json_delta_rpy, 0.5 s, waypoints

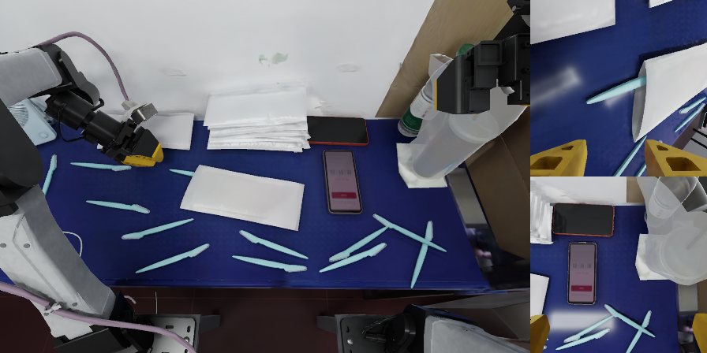R 283 -271 300, 47 1 -88, 2 -100 0, 94. L 340 249 59, -17 -64 -75, -14 -73 66, 36. Camera 52 -1 541, 45 1 -89, 0 -100 -1

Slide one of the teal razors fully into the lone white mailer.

{"right": {"position": {"x": 0.1, "y": 0.0, "z": 0.3}, "rotation": {"roll": 0.0, "pitch": -0.1, "yaw": 0.0}}, "left": {"position": {"x": 6.5, "y": 7.6, "z": -13.8}, "rotation": {"roll": -1.7, "pitch": -0.4, "yaw": 1.2}}}
